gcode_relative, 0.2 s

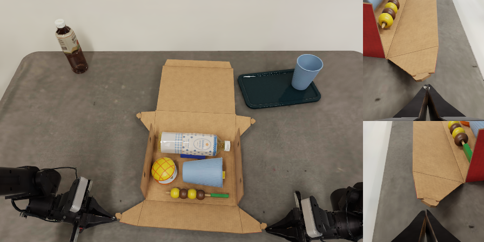R 153 -209 36, 3 87 -50, 99 -11 -13, 0. L 175 185 35, -7 -86 -50, -99 1 12, 0. Camera 1 -4 718, 57 2 -82, 1 -100 -1

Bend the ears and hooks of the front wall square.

T1 G91 G1 X2.7 Y3.9 Z4.7 A0.0 B0.1 C-0.1 S0.0
T2 G91 G1 X2.0 Y-4.1 Z4.4
